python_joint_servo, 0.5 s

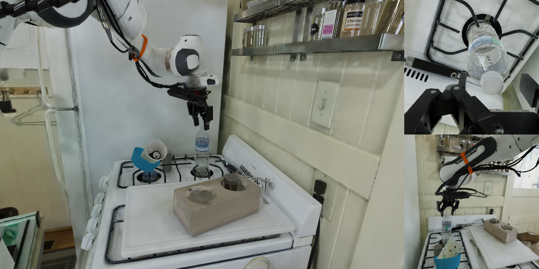R joints 13 27 11 -93 -9 130 17, 676 265 192, 18 3 -98, -17 99 0, 64. Camera 248 -551 451, 45 84 -30, 89 -45 4
arm.servo_j([0.228, 0.471, 0.184, -1.623, -0.157, 2.266, 0.290])
arm.gripper.move(0.064)

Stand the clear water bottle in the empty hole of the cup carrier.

arm.servo_j([0.232, 0.469, 0.176, -1.634, -0.157, 2.292, 0.290])
arm.gripper.move(0.000)
